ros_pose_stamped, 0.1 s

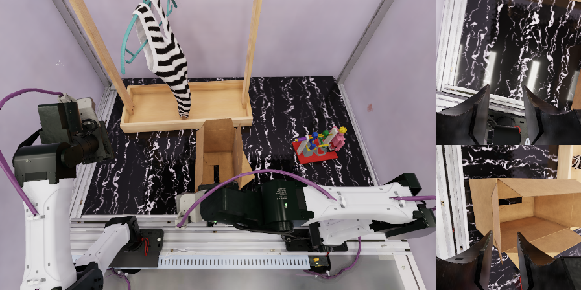R 76 20 256, 40 56 -72, 87 1 49, 30. L 197 343 287, 65 16 -74, 22 -98 -2, 43. Camera -118 7 853, 51 2 -86, 0 -100 -2
right_pose: {position: {x: 0.0764, y: 0.0200, z: 0.2556}, orientation: {x: -0.596, y: -0.711, z: -0.373, w: 0.029}}
right_gripper: {position: 0.0303}
left_pose: {position: {x: 0.1973, y: 0.3428, z: 0.2872}, orientation: {x: -0.927, y: -0.101, z: -0.358, w: 0.048}}
left_gripper: {position: 0.0426}

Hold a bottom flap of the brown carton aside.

right_pose: {position: {x: 0.0725, y: 0.0290, z: 0.2592}, orientation: {x: -0.579, y: -0.720, z: -0.381, w: 0.033}}
right_gripper: {position: 0.0305}
left_pose: {position: {x: 0.1988, y: 0.3390, z: 0.2920}, orientation: {x: -0.923, y: -0.084, z: -0.374, w: 0.040}}
left_gripper: {position: 0.0438}
